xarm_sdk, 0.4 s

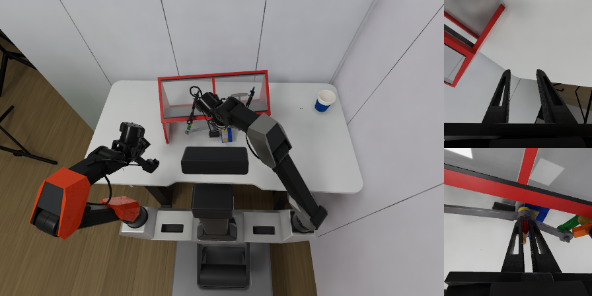R 347 -1 108, 48 6 -88, 35 -93 13, 7. L 235 302 127, 62 1 -78, -57 69 -44, 33. Camera -194 -37 892, 48 3 -87, 4 -100 -2
right.set_servo_cartesian([346.6, -1.3, 107.8, 171.7, -27.7, 24.3])
right.set_gripper_position(62)
left.set_servo_cartesian([234.8, 302.3, 126.7, -150.5, 26.1, -126.7])
left.set_gripper_position(275)

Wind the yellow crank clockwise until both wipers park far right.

right.set_servo_cartesian([353.0, -15.7, 110.2, 171.4, -28.4, 23.7])
right.set_gripper_position(0)
left.set_servo_cartesian([234.8, 302.3, 126.7, -150.6, 26.1, -126.8])
left.set_gripper_position(272)
